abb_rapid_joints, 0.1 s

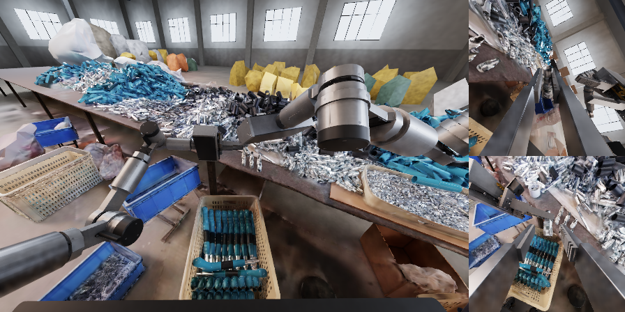R joints 10 83 24 -104 -121 -98 -112, 578 -63 205, 69 27 -67, 36 -93 0, 33. L joints -144 -104 100 -60 -80 76 -3, 634 -44 156, 0 -100 -4, -40 -4 91, 12. Torso joints 164. Base. Camera 137 0 449, 83 -1 -56, -1 -100 1
T_ROB_R: MoveAbsJ [9.8,83.1,23.5,-103.7,-121.0,-97.6,-111.8], vmax, fine, tool0;
T_ROB_R: g_MoveTo 33.4;
T_ROB_L: MoveAbsJ [-143.9,-104.3,99.5,-60.1,-79.8,75.8,-3.1], vmax, fine, tool0;
T_ROB_L: g_MoveTo 11.9;
Set_torso [164.1];
Set_base [0.0,0.0,0.0];

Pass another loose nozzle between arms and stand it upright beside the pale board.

T_ROB_R: g_MoveTo 34.1;
T_ROB_L: MoveAbsJ [-143.9,-104.3,99.5,-60.1,-79.8,75.8,-2.9], vmax, fine, tool0;
T_ROB_L: g_MoveTo 0.0;
